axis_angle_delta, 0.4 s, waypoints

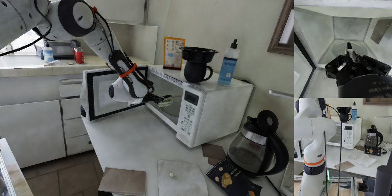R 846 65 142, 94 -21 -28, -21 -98 1, 20. Camera 66 -495 542, 70 60 -39, 68 -73 8

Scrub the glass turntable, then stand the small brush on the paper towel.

position: 7.0 0.6 -3.3; rotation: 0.73 -0.48 -0.48 0.7; gripper: 0.0
